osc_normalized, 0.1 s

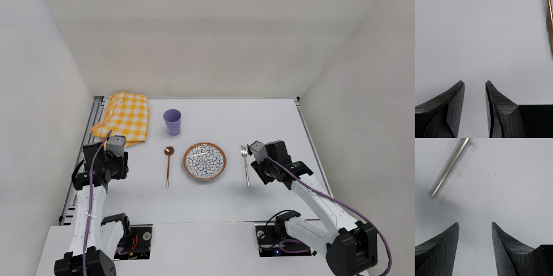R 220 -249 104, 54 16 -83, 57 -80 22, 36. L 230 318 138, 69 -12 -71, -17 -99 0, 26. Camera -192 15 950, 57 -3 -82, -2 -100 2

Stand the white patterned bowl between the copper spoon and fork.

[-0.003, 0.000, -0.003, -0.003, 0.003, -0.002, 0.25, 0.000, 0.000, 0.000, 0.000, 0.000, 0.000, 0.45]
